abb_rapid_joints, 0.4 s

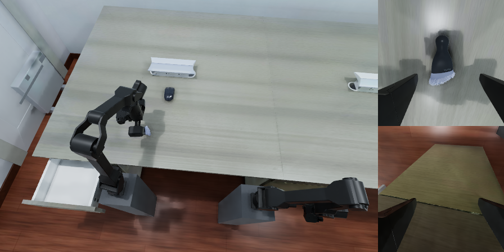R joints -92 122 32 13 -24 88, 63 -580 -122, 40 -21 -89, 0 97 -23, 86. L joints -10 97 67 -59 0 -108, 295 256 67, 2 0 -100, 99 14 1, 86. Camera -140 -9 925, 46 3 -89, 9 -100 1
T_ROB_R: MoveAbsJ [-91.8,121.9,31.8,12.7,-24.3,88.0], vmax, fine, tool0;
T_ROB_R: g_MoveTo 86.0;
T_ROB_L: MoveAbsJ [-10.0,97.3,66.9,-58.6,0.0,-108.2], vmax, fine, tool0;
T_ROB_L: g_MoveTo 86.0;

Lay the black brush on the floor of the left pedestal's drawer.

T_ROB_L: MoveAbsJ [-11.0,99.3,57.6,-47.4,0.0,-106.6], vmax, fine, tool0;
T_ROB_L: g_MoveTo 70.6;
